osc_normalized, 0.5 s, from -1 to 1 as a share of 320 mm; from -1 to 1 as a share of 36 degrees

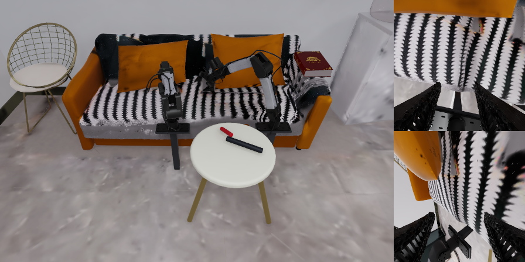R 301 140 502, 19 74 -64, -5 -65 -76, 89. L 171 342 534, 50 8 -86, 19 -98 2, 62. Camera -1172 142 1459, 73 1 -68, 0 -100 -1

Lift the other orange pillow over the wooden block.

[0.383, 0.110, 0.001, 0.473, -0.418, -0.021, -0.91, -0.001, -0.002, -0.002, 0.002, -0.001, -0.002, -0.32]
